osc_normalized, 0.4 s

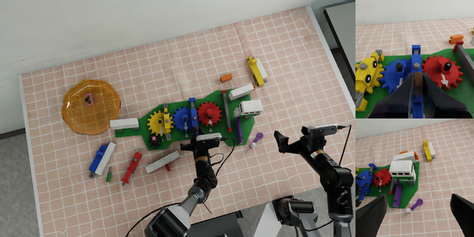R 253 -318 258, 73 2 -69, -9 -99 -13, 92. L 378 -43 92, 90 -16 -41, -18 -98 -1, 12. Camera 167 97 1180, 25 -7 -97, -27 -96 0

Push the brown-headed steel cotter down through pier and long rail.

[0.000, 0.000, 0.000, 0.000, 0.000, 0.000, -0.80, -0.005, -0.014, -0.032, 0.000, 0.000, 0.000, 1.00]
